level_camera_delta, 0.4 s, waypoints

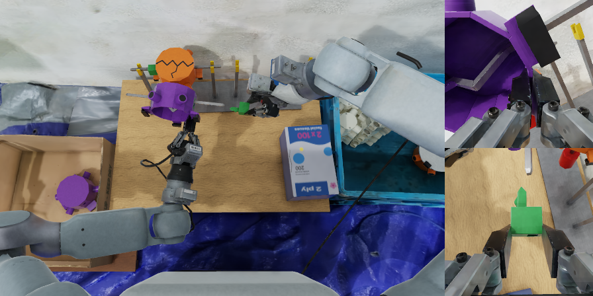R 54 746 328, -51 85 11, 14 -5 99, 29. L -96 784 330, 14 -5 99, 88 46 -10, 4. Camera 1184, -2 96 28, 100 2 0

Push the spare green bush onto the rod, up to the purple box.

R478498502500500496471 L500500500500500500496
